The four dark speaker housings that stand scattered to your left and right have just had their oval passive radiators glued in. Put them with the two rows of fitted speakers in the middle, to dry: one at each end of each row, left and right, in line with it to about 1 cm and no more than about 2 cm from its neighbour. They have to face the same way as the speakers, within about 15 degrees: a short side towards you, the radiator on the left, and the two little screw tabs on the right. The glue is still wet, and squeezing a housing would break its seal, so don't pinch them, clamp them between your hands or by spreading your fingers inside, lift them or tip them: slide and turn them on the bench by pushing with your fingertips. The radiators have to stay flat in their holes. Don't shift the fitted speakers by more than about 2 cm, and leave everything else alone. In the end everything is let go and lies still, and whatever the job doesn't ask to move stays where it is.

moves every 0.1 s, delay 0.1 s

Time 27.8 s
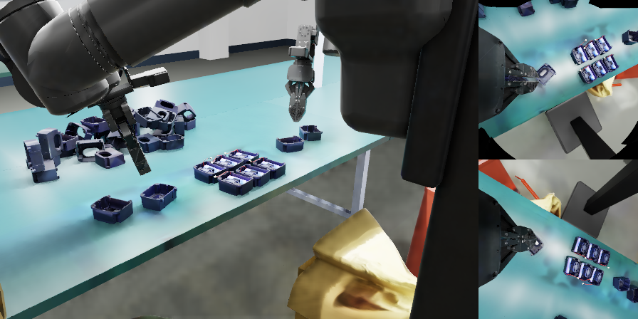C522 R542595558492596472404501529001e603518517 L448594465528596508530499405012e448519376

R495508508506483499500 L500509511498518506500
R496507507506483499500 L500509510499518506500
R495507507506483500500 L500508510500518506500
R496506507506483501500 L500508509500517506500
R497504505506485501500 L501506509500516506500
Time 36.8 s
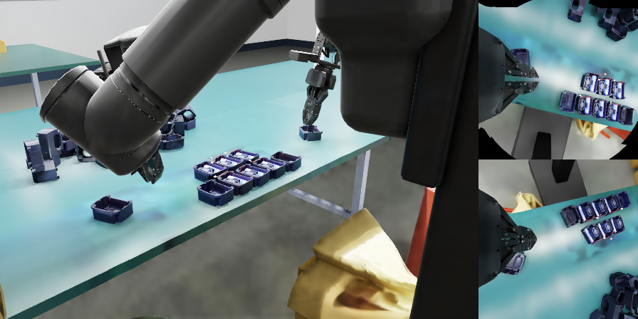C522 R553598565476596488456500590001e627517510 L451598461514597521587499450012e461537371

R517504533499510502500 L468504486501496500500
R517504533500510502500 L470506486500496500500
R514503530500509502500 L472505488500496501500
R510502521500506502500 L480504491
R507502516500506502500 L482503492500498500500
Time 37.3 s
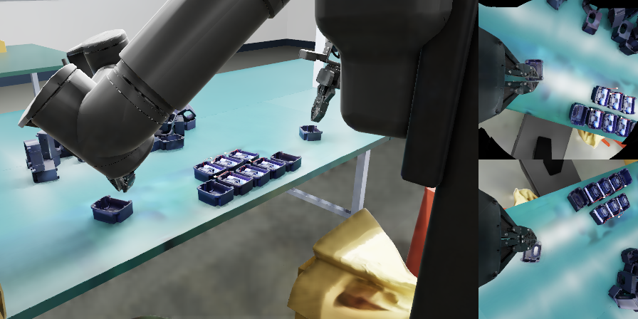C522 R561600580471595491471500596001e623519511 L438600456512597523590499455012e460536366

R507503513500506501500 L483504492500497500500
R505501512500506501500 L483503493500497500500
R504500511500505501500 L488503494500498500500
R503500509501504501500 L489502495
R503500508501503501500 L491502496500498501500
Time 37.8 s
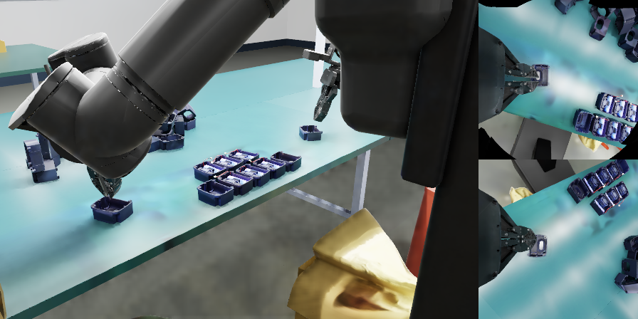C522 R564601586469595493480500598001e620520511 L432601453512596524591499459012e460535364

R503501506500503501500 L491501496
R503501506500503501500 L491501496
R502500506500503501500 L491501496501499500500
R502500506 L492501496
R500499504 L494501497
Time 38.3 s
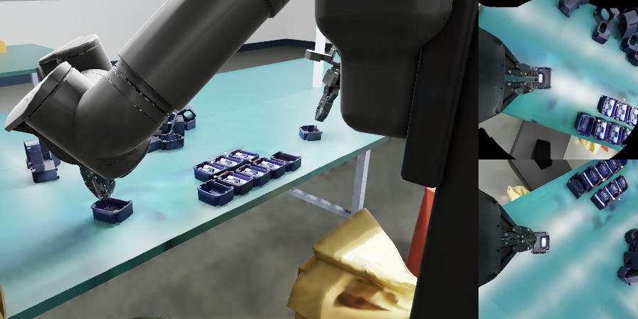C522 R566602588468594495484500599001e619520512 L429602452512596525592499460012e460535364

L497500498
L498500499
L498500500
L498499500
L498499500
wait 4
R490506499 L502506510
R480513499 L506512519
R480517499500500499500 L510517519
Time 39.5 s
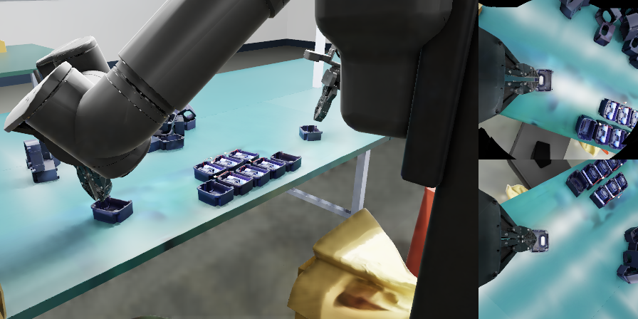C522 R564603589468594495485500599001e617521512 L428604453511596525592499461012e460536365

R487518500 L508518513
R492515500 L506517507
R494514499 L508515505
R493509497 L509510505
R492506494 L512508506
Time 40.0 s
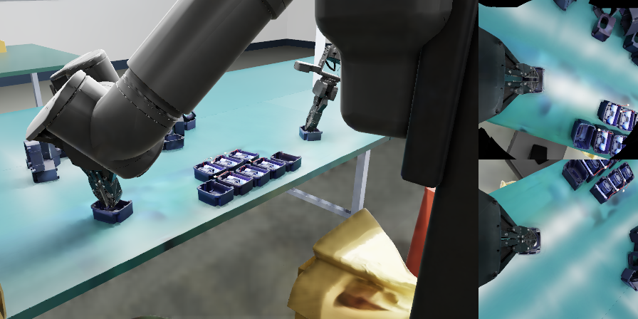C522 R558611588468595495484500599001e610524512 L430611458511596525592500461012e462538370

R488503492500496499500 L512505509499502500500
R486502490500493498500 L512503511499504500500
R481500488500490498500 L513500514499505500500
R478499486500488498500 L515500516499506500500
R476499484500487498500 L518500518499506500500
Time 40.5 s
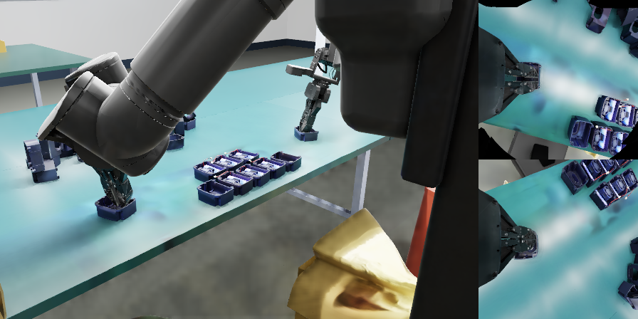C522 R552612583472596492474501597001e607525512 L435612463512597523590500456012e463539375

R476499484501487499500 L519500518499506500500
R477500482501488499500 L519500519499506500500
R478500481501489498500 L519501518499506500500
R478500480501489498500 L520500518499505500500
R479500480501489499500 L520500517499505500500
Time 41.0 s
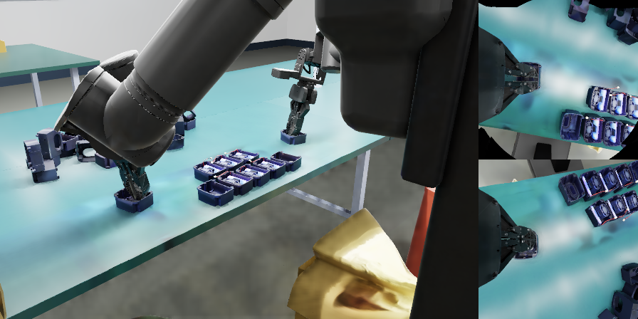C522 R541612574477597488454501589001e604526512 L444612471513597520585499448012e464539382

R480500479501490499500 L520500517500505500500
R480500479501490499500 L519500516500504500500
R481501477500491499500 L520500516499504500500
R482501477500491499500 L521500517499503500500
R482500477501491499500 L521500517500503500500
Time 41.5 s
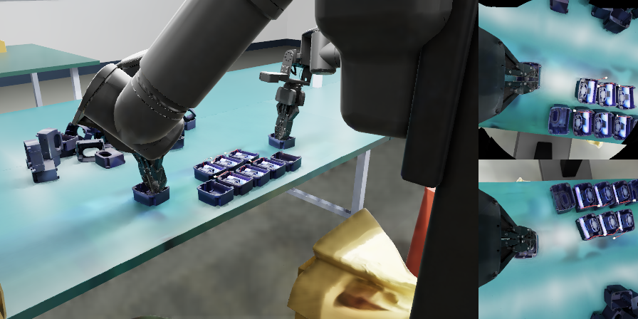C522 R531612564482597486440500580001e602527511 L452612479514597519581499442012e467540389

R482501477501491499500 L520500516500503500500
R483501476501492499500 L520500516
R484501475501493499500 L520500516499502500500e503496517
R484501474500493499500 L521500516e503495517
R485502475500492499500 L518499516
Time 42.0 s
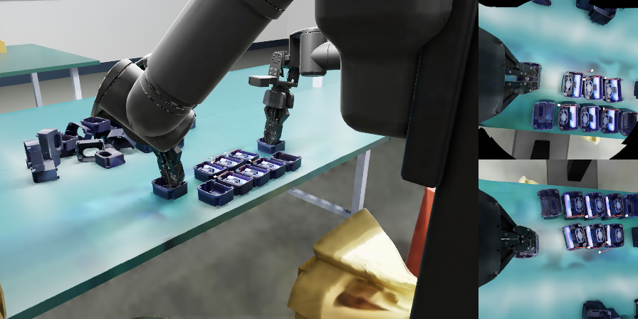C522 R523612553485598485429500571001e601529510 L462613487515597517579499439012e469539396

R490501484500495499500 L513499510
R492500487501497500500 L512500508500501500500
R492500487501497500500 L511500509
R492501485500496500500 L513500510
R495501489 L509500507
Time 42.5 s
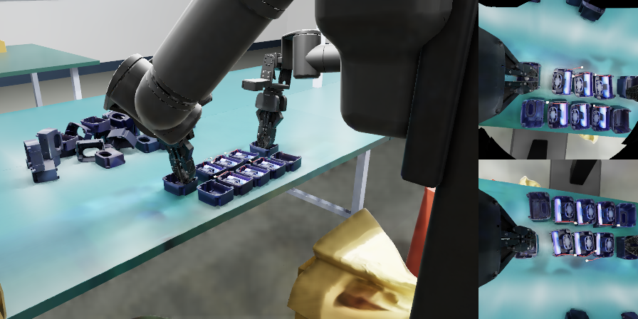C522 R518612545487598485424500564001e600531509 L468612492515597517579499438012e472538402

R496501491 L507500505e498496505
R496501492500499499500 L507500505e497495505
R496502491 L504499505
R496500493 L504499504
R497500494 L506500504
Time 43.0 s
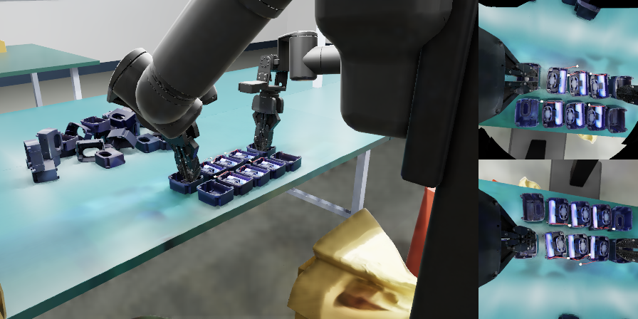C522 R515612541489598485422501563001e599532508 L470613494515597517579499438012e472537404

R497501493 L507500504
R498501493500499500500 L506500504
R499501496 L504500503
R500501498 L502500502
hold
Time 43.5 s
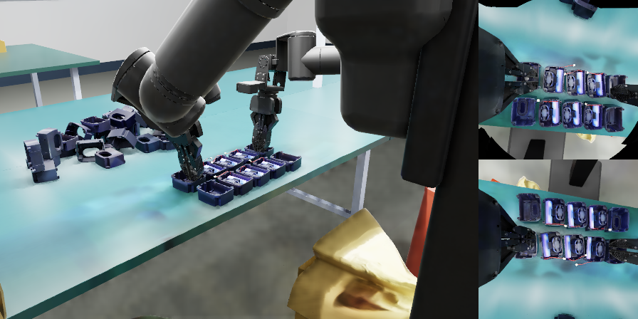C522 R514612539488598485422500562001e599532508 L472613495515597517579499438012e473537406

L502499501
hold
hold
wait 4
R501495503 L498495499
R502490505 L495490497
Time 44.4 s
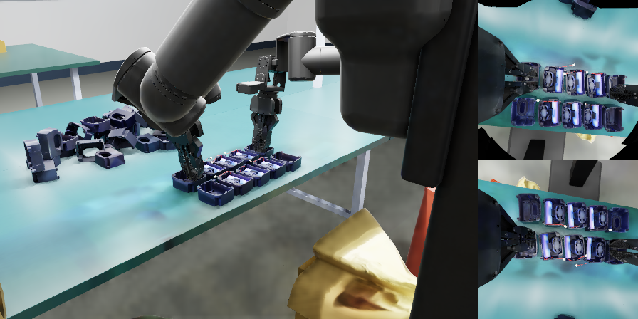C522 R514612539489598485422501562001e599532508 L473612496515597517579499438012e472537405

R503478507 L492480495
R502469509 L492473494
R508467514499500502540 L490470488502500500540
R516469519497500504540 L486471480504501498540
R521470523497501503540 L483473474504500497540e474493466
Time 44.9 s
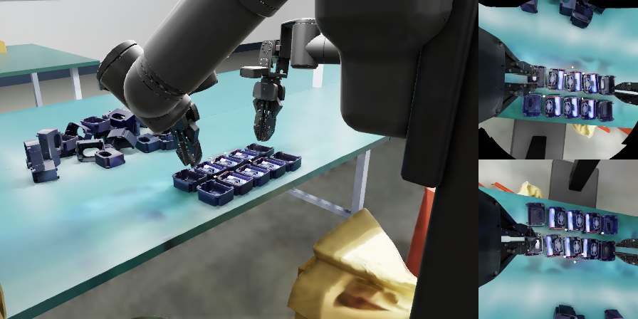C522 R517601541488598482421501561019e602528511 L470600492516597519578499438029e467534401

R522471522498501502540 L485474473503499497540e477492467
R521471521498501503540 L484473475504499498540
R522470522497501504540 L484472476504500497540
R514483515498501502540e511485507 L490485484502500498534
R506494508500501500530e504490504 L496496494501500500522
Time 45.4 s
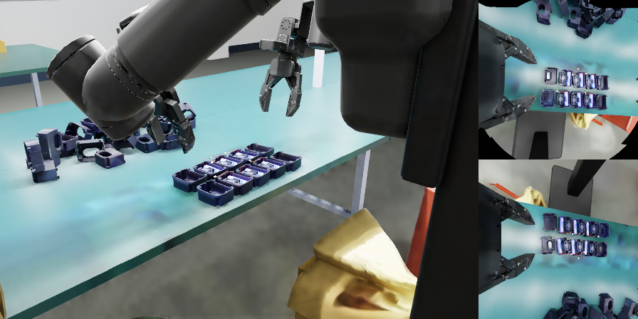C522 R527588550482596477421501562083e610521514 L463587480520595524578499438092e457531386

R501499502500500500518 L501502498500500500511
R500499502500500500507 L499502498
R500499502 L499502498
R500499502 L499502498
L499501498
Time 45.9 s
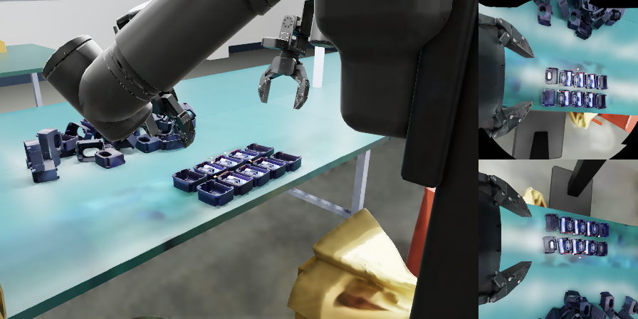C522 R528587551483596477422501562108e611519515 L463587480521595525578499437109e457531385

hold
hold
hold
hold
hold
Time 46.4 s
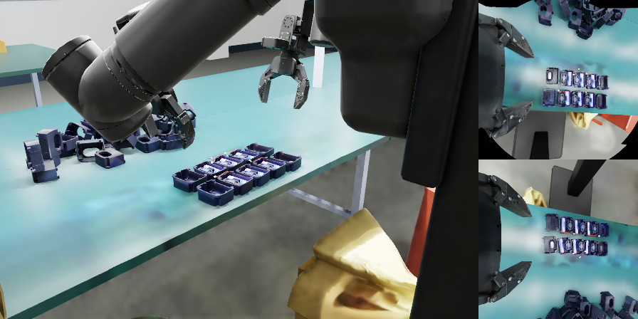C522 R528587552483596477422501562108e611519515 L463587479521595525578499438109e457531385

hold
hold
hold
hold
hold
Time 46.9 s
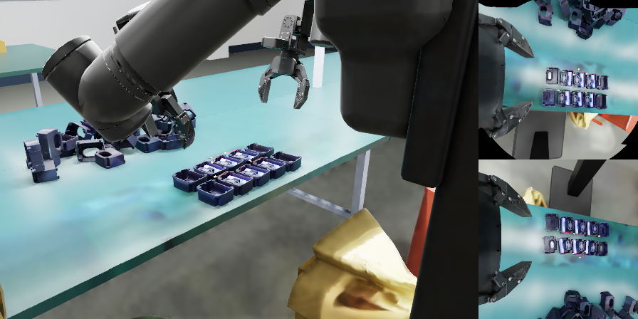C522 R528587552483596477422501562108e611519515 L463587479520595525578499438109e457531384

hold
hold
hold
hold
hold
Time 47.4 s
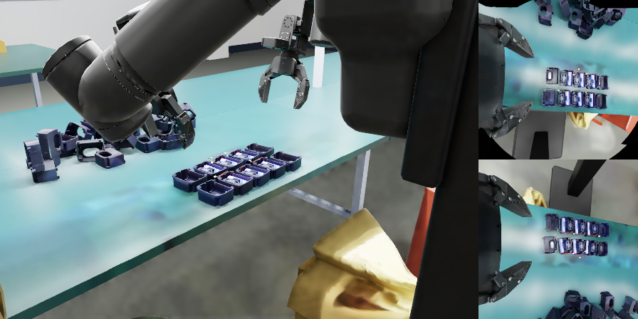C522 R528587552483596477422501562108e611519515 L463587479520595525578499438109e457531384

done
